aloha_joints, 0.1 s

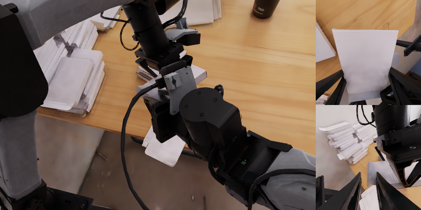R joints 60 94 45 29 7 17, 252 88 154, 56 75 -36, 72 -65 -24, 34. L joints -26 123 109 -81 25 10, 324 71 118, -27 -35 -90, -50 -74 44, 86. Camera 40 -10 558, 43 19 -88, 23 -97 -10
[-0.459, 2.153, 1.906, -1.417, 0.441, 0.166, 0.87, 1.042, 1.648, 0.785, 0.499, 0.114, 0.301, 0.34]

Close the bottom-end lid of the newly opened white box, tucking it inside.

[-0.458, 2.151, 1.894, -1.408, 0.431, 0.173, 0.85, 1.051, 1.658, 0.773, 0.498, 0.095, 0.320, 0.34]
